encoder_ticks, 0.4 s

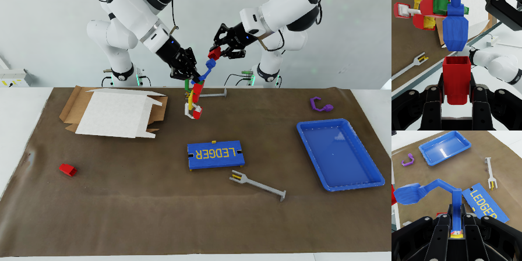R joints -20 -29 43 -126 65 123 -66, 434 -17 332, 20 68 -70, 91 -40 -13, 14. L joints -21 -25 -9 -124 -48 100 1, 325 53 357, -22 -66 -71, -21 -68 70, 31. Camera 1041 -46 876, -58 3 -82, 2 100 2
1818,1719,2542,615,2787,3446,1301,14,1807,1761,1950,643,1497,3189,2059,31

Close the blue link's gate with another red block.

1818,1719,2542,615,2787,3446,1301,0,1800,1748,1955,623,1484,3210,2065,0
